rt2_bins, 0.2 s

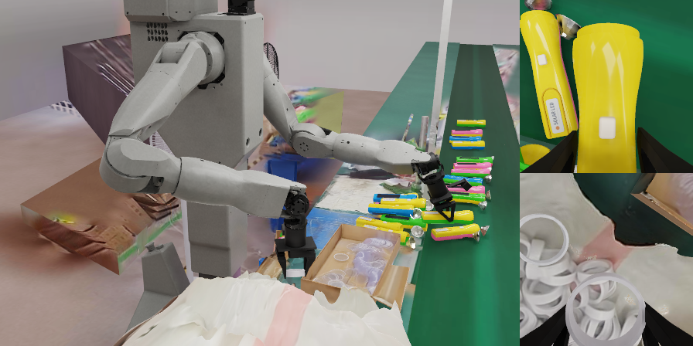R 389 -366 131, 1 0 -100, 89 45 1, 53. L 765 217 108, 41 12 -90, 27 -96 -1, 46. Base. Head 0 60. Camera 742 -1621 892, -32 88 -34, 94 34 0

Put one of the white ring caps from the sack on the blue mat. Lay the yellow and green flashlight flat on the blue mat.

0 128 128 128 128 128 128 120 128 128 129 128 128 128 139 128 128 128 128 128
